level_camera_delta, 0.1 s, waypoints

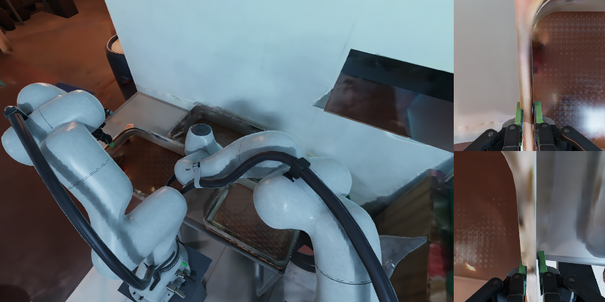R -160 928 535, -22 98 -2, 87 19 -45, 17. L -579 932 750, 23 97 9, 87 -17 -46, 17. Camera 1066, 0 80 60, 100 0 0

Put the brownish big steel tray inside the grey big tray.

R545445505499500499484 L545442504498499500483
